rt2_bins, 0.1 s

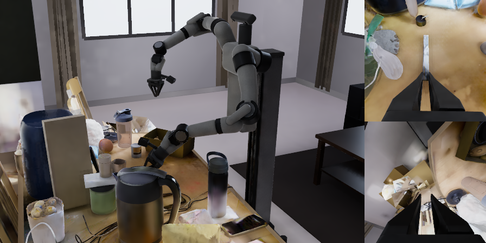R 306 -384 212, 0 1 -100, 66 75 1, 21. L 515 136 39, 60 -31 -73, -46 -89 0, 13. Camera 913 1703 845, -32 -88 -34, -94 34 0

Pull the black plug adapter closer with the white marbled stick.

0 128 128 128 128 128 128 195 140 131 124 131 127 135 255
